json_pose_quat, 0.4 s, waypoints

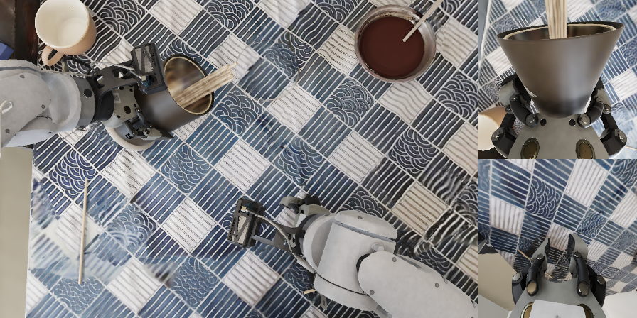R 278 -76 87, 18 24 -96, 96 -27 11, 33. L 476 145 108, 19 -64 -75, -96 -28 -1, 114. Camera 292 -6 866, 11 2 -99, 0 -100 -2
{"right": {"position": [0.278, -0.076, 0.087], "rotation": [0.040, -0.785, -0.601, -0.143], "gripper": 0.033}, "left": {"position": [0.476, 0.145, 0.108], "rotation": [0.210, 0.748, -0.561, 0.286], "gripper": 0.114}}

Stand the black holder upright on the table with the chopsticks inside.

{"right": {"position": [0.245, -0.089, 0.082], "rotation": [0.028, -0.744, -0.658, -0.107], "gripper": 0.032}, "left": {"position": [0.469, 0.132, 0.113], "rotation": [0.233, 0.764, -0.454, 0.395], "gripper": 0.073}}
